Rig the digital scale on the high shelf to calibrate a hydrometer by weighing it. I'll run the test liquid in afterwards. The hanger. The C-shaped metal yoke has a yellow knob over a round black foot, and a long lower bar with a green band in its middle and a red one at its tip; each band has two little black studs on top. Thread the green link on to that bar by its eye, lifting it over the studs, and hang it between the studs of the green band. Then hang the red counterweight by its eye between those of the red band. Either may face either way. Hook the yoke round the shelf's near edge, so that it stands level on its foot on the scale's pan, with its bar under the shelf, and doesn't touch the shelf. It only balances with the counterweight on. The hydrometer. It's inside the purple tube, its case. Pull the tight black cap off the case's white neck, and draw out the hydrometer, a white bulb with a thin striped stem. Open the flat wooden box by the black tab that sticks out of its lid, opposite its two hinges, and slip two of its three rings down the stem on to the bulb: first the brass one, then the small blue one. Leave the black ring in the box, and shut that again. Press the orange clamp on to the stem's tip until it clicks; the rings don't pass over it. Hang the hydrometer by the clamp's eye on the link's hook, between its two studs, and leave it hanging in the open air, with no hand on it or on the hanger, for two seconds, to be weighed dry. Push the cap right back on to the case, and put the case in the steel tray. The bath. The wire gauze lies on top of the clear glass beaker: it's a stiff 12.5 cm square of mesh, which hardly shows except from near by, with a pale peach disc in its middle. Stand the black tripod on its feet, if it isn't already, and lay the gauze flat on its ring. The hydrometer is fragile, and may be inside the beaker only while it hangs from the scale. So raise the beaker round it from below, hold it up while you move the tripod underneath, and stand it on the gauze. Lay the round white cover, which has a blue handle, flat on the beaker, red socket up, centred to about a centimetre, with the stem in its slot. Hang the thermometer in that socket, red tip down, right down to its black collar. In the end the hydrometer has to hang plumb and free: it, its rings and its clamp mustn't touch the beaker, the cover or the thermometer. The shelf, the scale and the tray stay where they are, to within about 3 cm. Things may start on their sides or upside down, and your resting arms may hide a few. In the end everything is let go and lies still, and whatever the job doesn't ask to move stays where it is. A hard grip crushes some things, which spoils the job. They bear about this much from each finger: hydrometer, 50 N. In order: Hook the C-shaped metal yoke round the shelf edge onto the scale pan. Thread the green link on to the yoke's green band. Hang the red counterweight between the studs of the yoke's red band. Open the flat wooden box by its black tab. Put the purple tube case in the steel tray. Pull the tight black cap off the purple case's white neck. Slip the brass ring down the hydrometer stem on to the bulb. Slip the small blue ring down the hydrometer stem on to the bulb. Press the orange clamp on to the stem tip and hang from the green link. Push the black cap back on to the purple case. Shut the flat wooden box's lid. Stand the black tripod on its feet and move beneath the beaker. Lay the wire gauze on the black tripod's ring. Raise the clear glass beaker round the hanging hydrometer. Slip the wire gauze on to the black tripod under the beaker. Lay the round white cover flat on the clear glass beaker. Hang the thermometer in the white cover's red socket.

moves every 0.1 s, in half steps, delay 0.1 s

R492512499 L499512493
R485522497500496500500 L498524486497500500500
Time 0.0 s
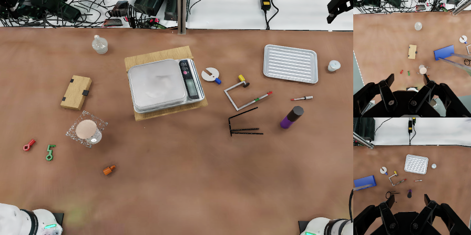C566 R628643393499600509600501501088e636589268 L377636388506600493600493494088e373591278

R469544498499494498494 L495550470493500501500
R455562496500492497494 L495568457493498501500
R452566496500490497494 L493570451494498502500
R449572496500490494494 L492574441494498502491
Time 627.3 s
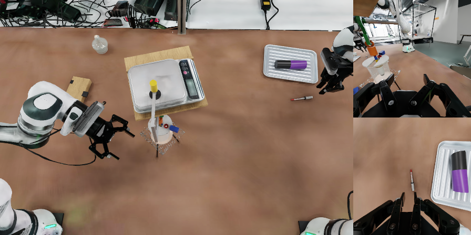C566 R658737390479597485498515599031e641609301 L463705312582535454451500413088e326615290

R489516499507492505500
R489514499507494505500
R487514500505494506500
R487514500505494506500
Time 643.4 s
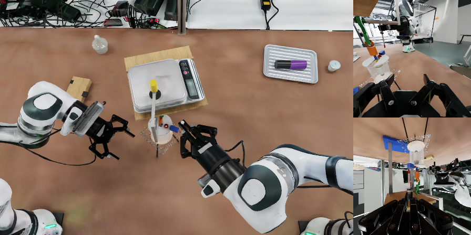C566 R506671322440516579420499440009e631586242 L463705312582535454451500413088e326615290

R473496486499490508491
R476496487499492508491
R478496487501492507491
R480494486501492507491
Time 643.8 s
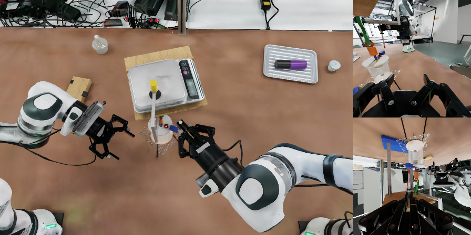C566 R505671323440516578420498439009e630586243 L463705312582535454451500413088e326615290

R483496486501492507491
R483496486501492507491
R483496486501492507491
R483496486501492507491
R483496486500492506491
R483496486500492506491
R484496487500492506491
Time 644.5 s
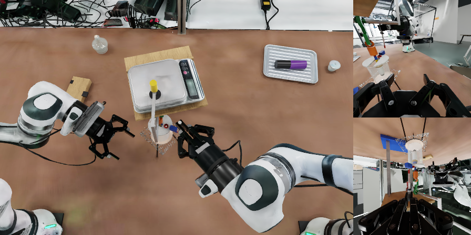C566 R505671322440516578421498439009e630586243 L463705312582535454451500413088e326615290

R487496490500492506491
R488496492500494506491
R489498493500494506491
R489498493500494506491
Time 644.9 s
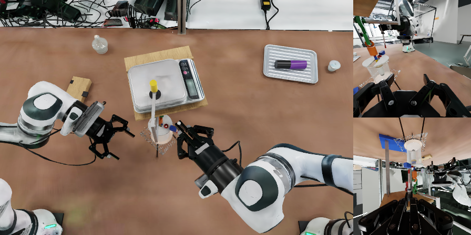C566 R504671322439515578421498438009e630586243 L463705312582535454451500413088e326615290

R489498493501494504491
R489498493500494503491
R491498492500494503491
R491496492500494503491
R491496492500494503491
R491496492500494503491
R491496492500494503491
R491496492500494503491
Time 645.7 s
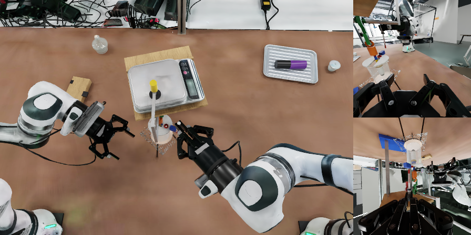C566 R504671322439515577421498438009e630586243 L463705312582535454451500413088e326615290

R492498494
R496500498
hold
hold
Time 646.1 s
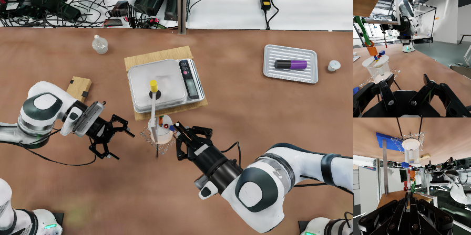C566 R503671320437514576423497436009e630586243 L463705312582535454451500413088e326615290

hold
hold
hold
hold
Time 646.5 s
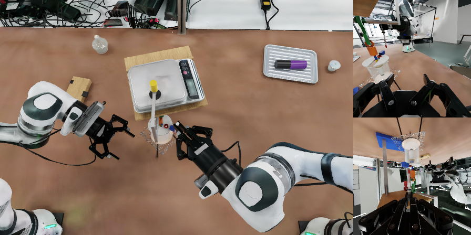C566 R503671321437514576423497436009e630586243 L463705312582535454451500413088e326615290

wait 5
R497500503
R495500504
R491502511
R486504514
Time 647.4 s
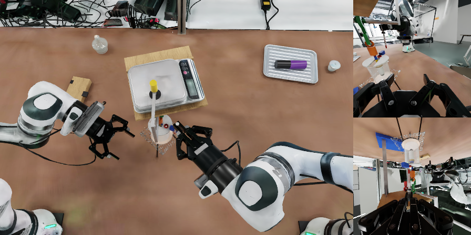C566 R503671321436514576423496436009e629586244 L463705312582535454451500413088e326615290

R481506521
R478508527
R475510529
R476510531497502500491
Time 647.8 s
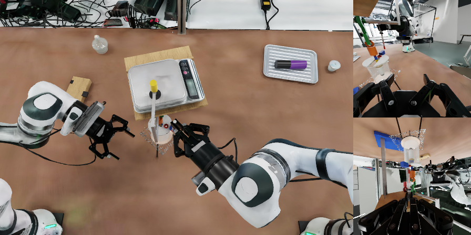C566 R500671323436514576423497436009e627587246 L463705312582535454451500413088e326615290

R483508523
R486506520
R487504519
R493502516
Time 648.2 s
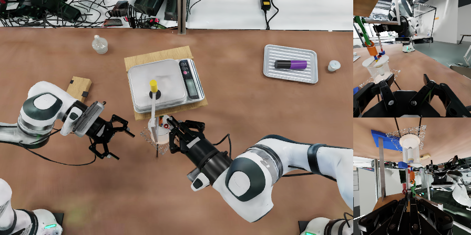C566 R497673326437515576423496436009e624587249 L463705312582535454451500413088e326615290

R495502515
R495504515
R495504515
R495504515
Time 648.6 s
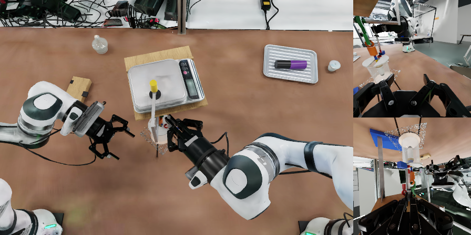C566 R496673327436515576423496436009e622588250 L463705312582535454451500413088e326615290

R496506514
R498506513
R499504511
R499502511
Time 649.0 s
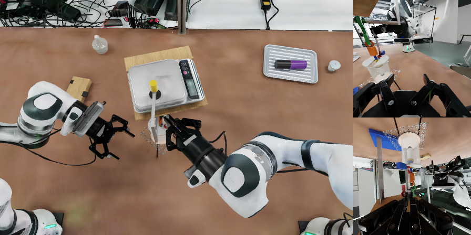C566 R495674328436516576423496436009e621588251 L463705312582535454451500413088e326615290

R502500512
R503498510
R503498510
R504496507
R504496507
R504498507
R504498507
R504498507
R504498507
R504498507
R504498507
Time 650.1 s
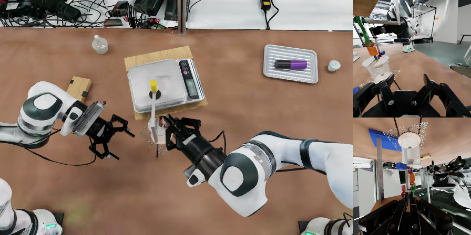C566 R495674329437516576423496436009e621588251 L463705312582535454451500413088e326615290

R501498504
hold
R497498497
R498498494
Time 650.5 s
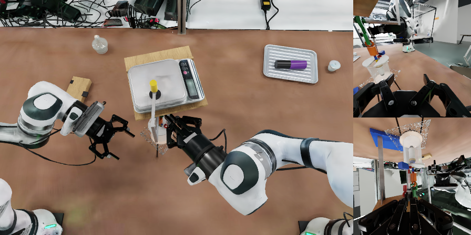C566 R496674330437515576423496437009e621588251 L463705312582535454451500413088e326615290

R498500494
R499500496
hold
hold
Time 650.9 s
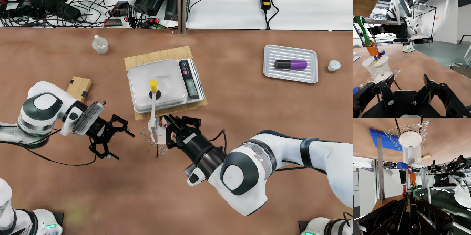C566 R495674330437515576423496437009e621588251 L463705312582535454451500413088e326615290

hold
hold
hold
R500502500
R500504500
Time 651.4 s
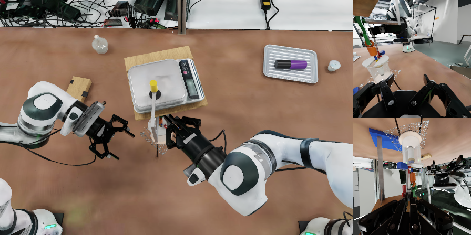C566 R495674330437515576423496437009e620588251 L463705312582535454451500413088e326615290

R500508500
R498510501
R498512501
R498512501
R498512501
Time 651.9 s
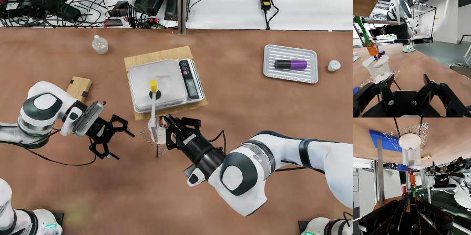C566 R495676330437516576423496437009e620588252 L463705312582535454451500413088e326615290

R498512501
R498512501
R498510501
R498506501
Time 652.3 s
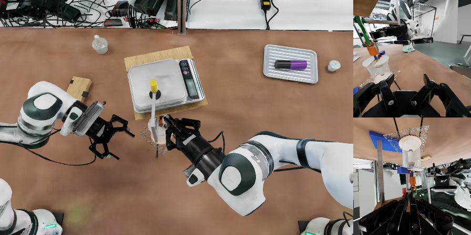C566 R495678330437516576423496437009e619589253 L463705312582535454451500413088e326615290

R498504501
hold
hold
hold
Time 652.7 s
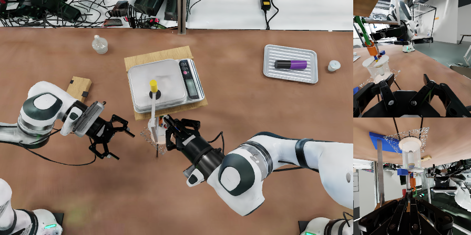C566 R495679330437516576423496437009e618589253 L463705312582535454451500413088e326615290

hold
R500500500
R500502500
R500508500
R500512500
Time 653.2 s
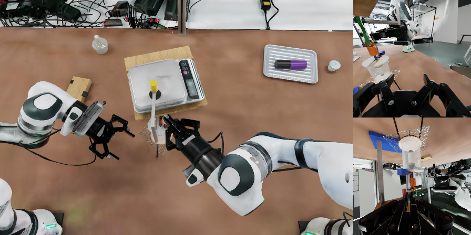C566 R495679330437515576423496437009e618589253 L463705312582535454451500413088e326615290

R500516500
R500518500
R500520500
R500520500
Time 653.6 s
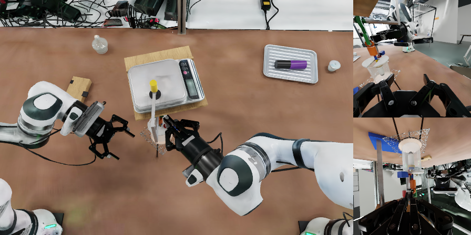C566 R494681330437515576423496437009e617589254 L463705312582535454451500413088e326615290

R500520500
R500520500
R500520500
R500520500
